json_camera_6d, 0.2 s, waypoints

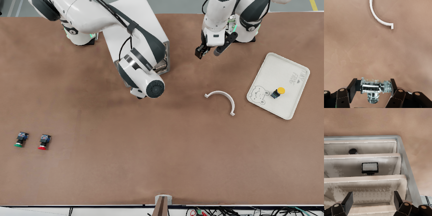R -123 -199 969, -29 -38 88, -91 38 -13, 74. L 203 -267 937, 0 29 96, -69 69 -21, 61. Camera 1045, -3 -33 -94
{"right": {"position": [-0.123, -0.199, 0.969], "rotation": [0.286, 0.839, 0.462, -0.914, 0.384, -0.131], "gripper": 0.074}, "left": {"position": [0.203, -0.267, 0.937], "rotation": [0.722, 0.662, -0.202, -0.692, 0.691, -0.210], "gripper": 0.061}}

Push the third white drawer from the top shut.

{"right": {"position": [-0.115, -0.201, 0.975], "rotation": [0.280, 0.823, 0.494, -0.921, 0.376, -0.105], "gripper": 0.074}, "left": {"position": [0.203, -0.267, 0.937], "rotation": [0.722, 0.662, -0.202, -0.692, 0.690, -0.211], "gripper": 0.020}}
